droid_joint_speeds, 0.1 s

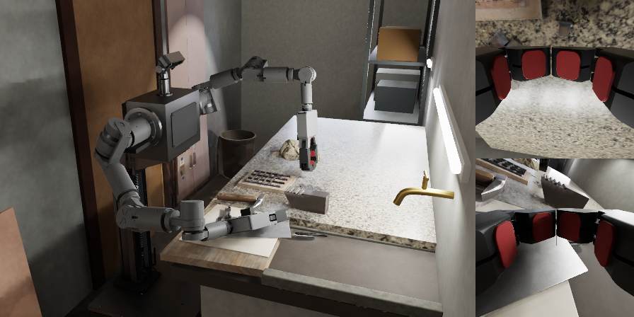R joints 148 -60 76 45 103 -88 78, 573 -262 47, 30 92 -25, 90 -18 40, 1. L joints 160 -93 -74 -18 -27 -86 7, 599 225 29, 13 -16 -98, 14 98 -15, 0. Camera 936 -1679 798, -32 88 -34, 94 34 0

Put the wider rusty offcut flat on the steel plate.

[0.02, 0.01, 0.00, 0.04, 0.01, 0.00, 0.06, 0.78, 0.00, 0.00, 0.00, 0.00, 0.00, 0.00, 0.00, 1.00]
